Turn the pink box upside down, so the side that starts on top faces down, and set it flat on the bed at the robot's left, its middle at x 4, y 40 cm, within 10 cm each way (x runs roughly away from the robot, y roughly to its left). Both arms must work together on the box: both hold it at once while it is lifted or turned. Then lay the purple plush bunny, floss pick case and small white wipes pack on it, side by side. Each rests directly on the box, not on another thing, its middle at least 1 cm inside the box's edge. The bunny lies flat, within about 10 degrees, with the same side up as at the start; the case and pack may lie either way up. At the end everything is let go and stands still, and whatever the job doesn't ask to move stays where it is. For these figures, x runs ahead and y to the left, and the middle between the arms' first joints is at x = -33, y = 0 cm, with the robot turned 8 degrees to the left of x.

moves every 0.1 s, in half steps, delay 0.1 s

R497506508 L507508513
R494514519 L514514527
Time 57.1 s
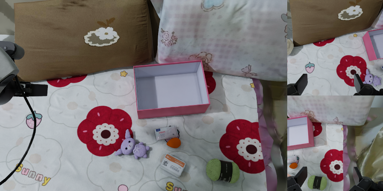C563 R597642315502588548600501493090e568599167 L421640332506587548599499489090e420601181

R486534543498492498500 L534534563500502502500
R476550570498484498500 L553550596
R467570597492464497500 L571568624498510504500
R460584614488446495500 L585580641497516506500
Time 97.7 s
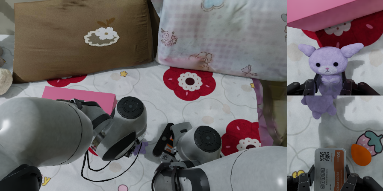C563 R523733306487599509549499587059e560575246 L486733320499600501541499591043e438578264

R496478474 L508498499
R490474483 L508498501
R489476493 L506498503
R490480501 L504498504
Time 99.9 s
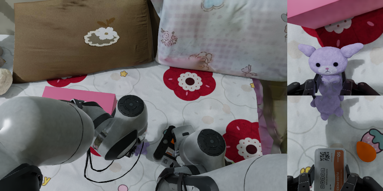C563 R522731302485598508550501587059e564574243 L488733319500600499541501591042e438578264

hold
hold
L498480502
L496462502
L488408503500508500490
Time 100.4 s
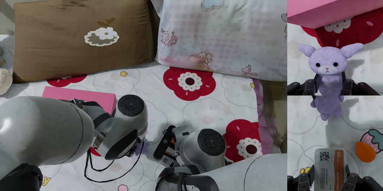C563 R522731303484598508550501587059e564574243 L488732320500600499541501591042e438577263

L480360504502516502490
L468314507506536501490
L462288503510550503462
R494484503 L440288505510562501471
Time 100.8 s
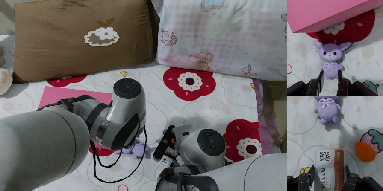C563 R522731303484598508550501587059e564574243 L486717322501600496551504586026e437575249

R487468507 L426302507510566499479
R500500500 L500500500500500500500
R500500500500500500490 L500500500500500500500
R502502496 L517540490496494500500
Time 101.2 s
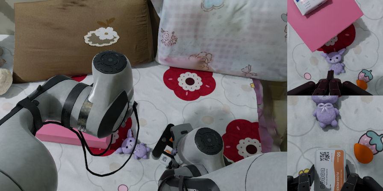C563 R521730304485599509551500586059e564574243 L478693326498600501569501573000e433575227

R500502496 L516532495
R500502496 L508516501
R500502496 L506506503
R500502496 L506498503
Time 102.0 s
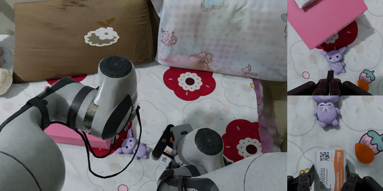C563 R521731303485599508551500586059e564574243 L480697325498600499568502574000e433575230

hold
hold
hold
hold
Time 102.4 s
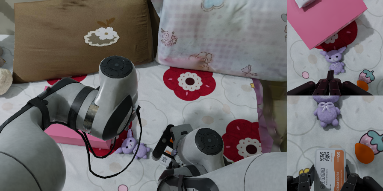C563 R521731304486599508550500587059e564574243 L480697325498600499567502574000e434575230

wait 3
L504512496
L507524493
L517562486500494500514
L526596480498486500505
L532628473498478498540
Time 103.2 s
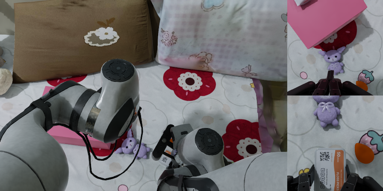C563 R521731304486599509550500587059e564574243 L482700324498600500566501575006e434575232

L534646471498474498540
L530648473496472498540
L524646478496474498540
L517622486496482498540
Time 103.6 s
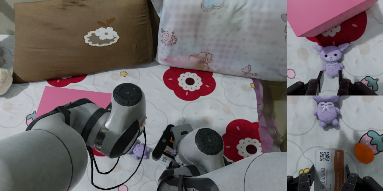C563 R521731304486599509550500587059e564574243 L486719320499600502554499584039e437575246

L511600491496490498540
L505568493496496498532
L502544500498500500519
L500522504500502502506
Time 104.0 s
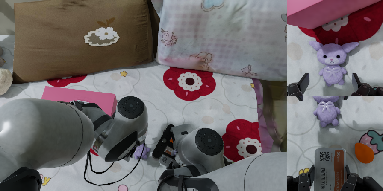C563 R522731304486599509550500587059e564574243 L488733319501600500548500588086e438578264

L498508504
L500504502
hold
L498504498
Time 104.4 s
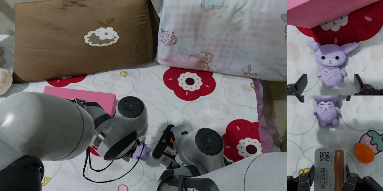C563 R522731304486599509550500587059e564574243 L488735319501600499547500588090e438578267

L498504498
L498504498
L500504496
L502504496
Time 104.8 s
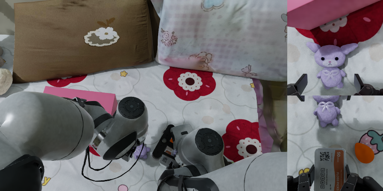C563 R522731304486599509550500587059e564574243 L488735320500600500549500587090e438579267

L502504496
L500504496
L500502498
hold
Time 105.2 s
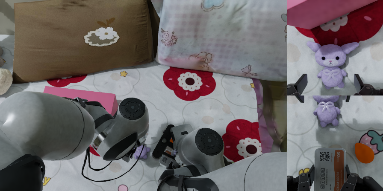C563 R522731304486599509550500587059e564574243 L488735319499600500549500587090e438579267

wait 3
L500516502
L500532504
L502542502
L506548499
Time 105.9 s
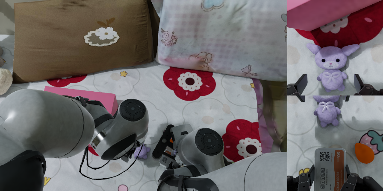C563 R522731303486599509550500587059e564574243 L487737319498600501549500587090e438579270

L510542499
L510532501
L510518503
L508506503
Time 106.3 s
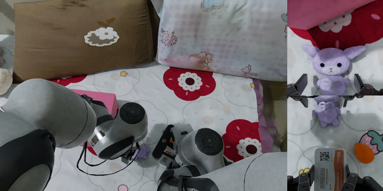C563 R522731303486599509550500587059e564574243 L487743319499600500549501587090e439582276

L506500503
L506496503
L504496504
L504496504
L502496502
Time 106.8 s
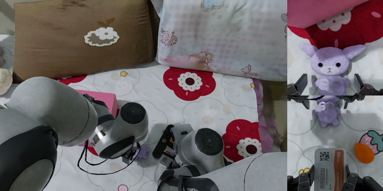C563 R522731303486599509550500587059e564574243 L488744319499600499549501587090e439583278

hold
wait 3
L498500500
L498504500
L498504500500500500460
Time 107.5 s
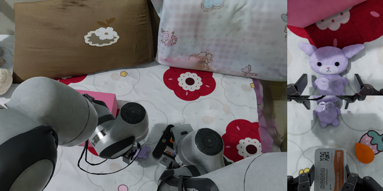C563 R522731303486599509550500587059e564574243 L488744319500600500549500587090e439583278

L498504500500500500460
L500502498498500498460
L500502498498500498460
L500502498498500498460
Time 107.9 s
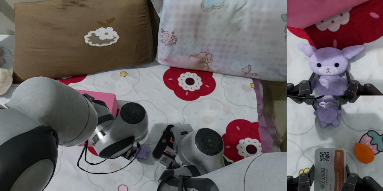C563 R522731303486599509550500587059e564574243 L488744320499600500549500587053e439583278

L500502498498500498460
L500502498498500500460
L500504498498500500460
L500504498498500500460
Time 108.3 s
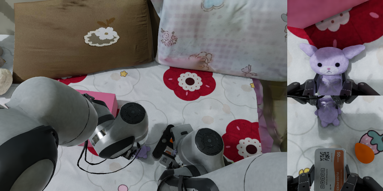C563 R522731304486599509550500587059e564574243 L488744320499600500549500587042e439583278

hold
hold
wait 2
L500498498
L500494498
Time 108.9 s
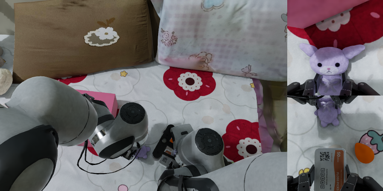C563 R522731304486599509550500587059e564574243 L488744319500600500549500587042e439583278

L500478500
L498462500
L494444503
L490426505
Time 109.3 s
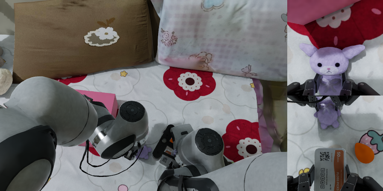C563 R522731304486599509550500587059e564574243 L490743318502600497548502588042e439583277

L485430507507502505490
L481440508509502505490
L478458504507502505490
L478474498507502505490
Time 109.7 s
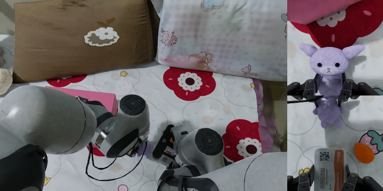C563 R522731304486599509550500587059e564574243 L491736320502600497549501587042e438580270

L480482498505502506490
L482486498505500506490
L484486499
L484486499
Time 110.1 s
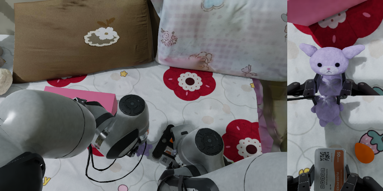C563 R522731304486599509550500587059e564574243 L490735319502600498549501587042e438579268

L484486501
L488486501
L492490501
L498496500
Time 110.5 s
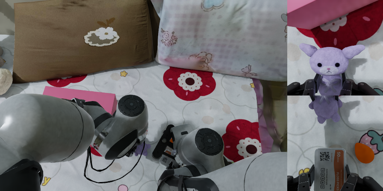C563 R522731304486599509550500587059e564574243 L488733320500600499549500587042e438578265

hold
L506504497
L508504497
L508504497
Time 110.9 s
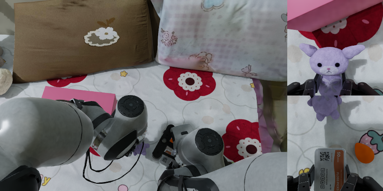C563 R522731304486599509550500587059e564574243 L487732320499600500549500587042e438577264

L506504497
L504504500
L504504500
L502504502
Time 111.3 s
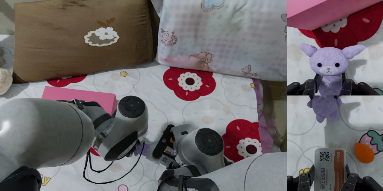C563 R522731303485599509550500587059e564574243 L488732319499600500549500587042e438577263

L502504502
L500488502
L500472502
L494426505498504498490
L489380509500510498490
L479334514504528500490
L473308514508544501490
